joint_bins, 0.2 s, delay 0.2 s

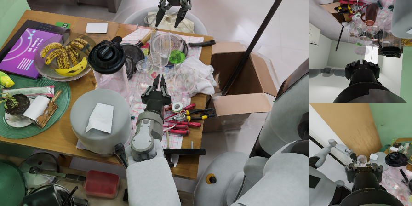R joints 40 39 -80 84 93 -36 -60, 488 -56 441, -8 90 -43, 85 -17 -50, 88. L joints 133 22 -59 -116 94 25 -21, 440 51 328, 37 -91 -17, 91 39 -14, 11. Camera 178 520 1040, 27 -44 -85, -86 -52 0

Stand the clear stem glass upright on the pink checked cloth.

127 131 127 130 132 131 134 217 128 128 128 128 128 128 128 0
